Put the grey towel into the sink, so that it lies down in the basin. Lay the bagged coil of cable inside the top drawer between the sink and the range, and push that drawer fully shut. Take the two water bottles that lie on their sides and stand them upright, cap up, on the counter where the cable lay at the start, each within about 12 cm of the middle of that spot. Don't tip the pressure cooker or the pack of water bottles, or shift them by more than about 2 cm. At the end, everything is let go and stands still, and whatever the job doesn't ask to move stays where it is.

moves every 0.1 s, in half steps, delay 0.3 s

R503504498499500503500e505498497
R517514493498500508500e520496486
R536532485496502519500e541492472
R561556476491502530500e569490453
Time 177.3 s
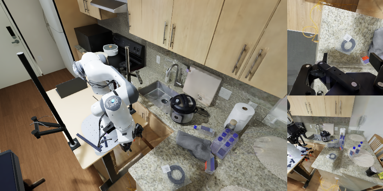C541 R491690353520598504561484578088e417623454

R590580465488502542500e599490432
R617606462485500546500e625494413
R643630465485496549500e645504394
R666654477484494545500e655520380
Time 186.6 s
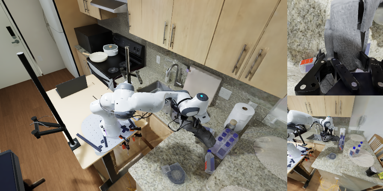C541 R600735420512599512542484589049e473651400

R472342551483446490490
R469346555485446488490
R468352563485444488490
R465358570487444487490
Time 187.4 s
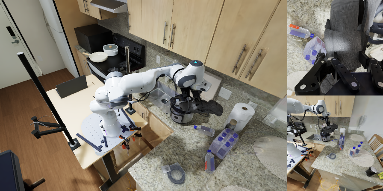C541 R596687439525597507490495599049e462637410

R483480504495486503490
R488490493497492502490
R491490494498494504490
R491490494498494504490
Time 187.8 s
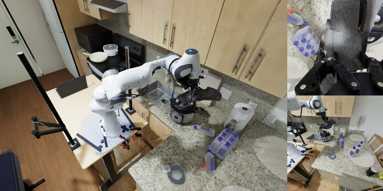C541 R593675449529595510472499596049e459635412

R492490496
R497490495
R499494496
R499498496
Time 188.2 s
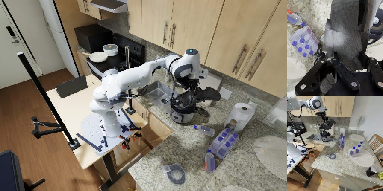C541 R592675449527596511469498595048e459635412

hold
hold
hold
hold
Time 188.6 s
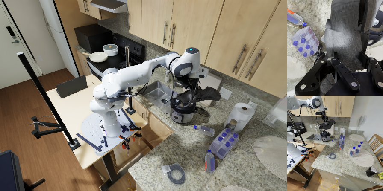C541 R591674448527596509468500595048e458634414

hold
hold
hold
R488474539503484493490
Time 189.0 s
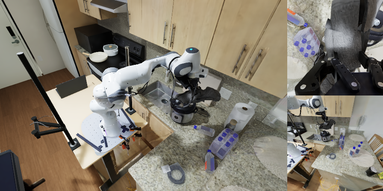C541 R591674448527596508468500595048e458633415

R477448573505468489490
R469440596505462487490
R464444600507462488490
R462456594505464489490
R470474566505472494490
